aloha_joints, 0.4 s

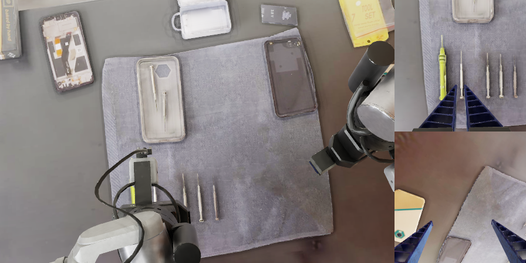R joints -41 -58 37 -100 -68 91 107, 338 -262 105, -13 1 -99, -40 91 6, 103. L joints -39 35 -66 -117 17 90 11, 306 75 44, 41 -2 -91, -5 -100 -1, 14. Camera 155 20 1117, 25 -4 -97, -15 -99 0
[-0.681, 0.609, -1.153, -2.049, 0.295, 1.564, 0.199, 0.14, -0.720, -1.013, 0.641, -1.752, -1.186, 1.597, 1.870, 0.99]

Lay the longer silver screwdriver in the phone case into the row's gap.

[-0.863, 0.560, -0.988, -1.722, 0.505, 1.407, 0.380, 0.14, -0.720, -1.013, 0.641, -1.752, -1.186, 1.597, 1.870, 1.00]
